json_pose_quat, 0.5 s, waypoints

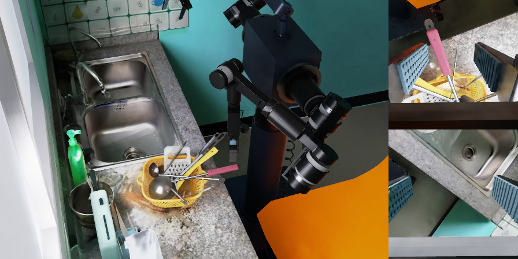R 305 -497 335, 31 1 -95, 60 -78 19, 84. L 287 309 212, -2 6 -100, 32 94 5, 55. Camera 767 1508 1439, -20 -73 -66, -96 27 0
{"right": {"position": [0.305, -0.497, 0.335], "rotation": [0.049, 0.930, 0.331, 0.152], "gripper": 0.084}, "left": {"position": [0.287, 0.309, 0.212], "rotation": [0.013, -0.164, -0.986, -0.028], "gripper": 0.055}}

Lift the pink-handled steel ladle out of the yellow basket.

{"left": {"position": [0.280, 0.282, 0.157], "rotation": [0.029, -0.027, -0.999, -0.001], "gripper": 0.050}}
